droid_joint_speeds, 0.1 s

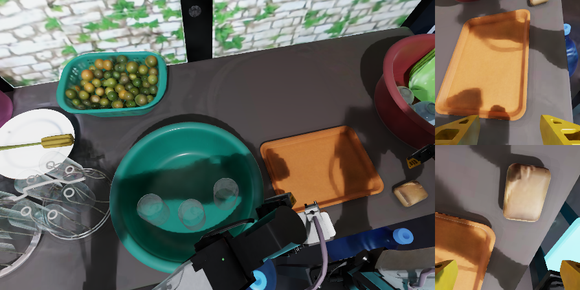R joints -54 95 76 -74 -2 18, 171 -534 122, 0 6 -100, -95 -31 -2, 81. L joints -73 101 71 -6 -2 17, 157 -174 165, 28 -76 -58, -95 -14 -27, 46. Camera 103 9 700, 42 -9 -90, -21 -98 0

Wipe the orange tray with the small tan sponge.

[-0.05, 0.09, 0.06, -0.04, -0.01, 0.04, 0.15, -0.02, 0.14, 0.13, -0.01, 0.05, 0.10, 0.52]
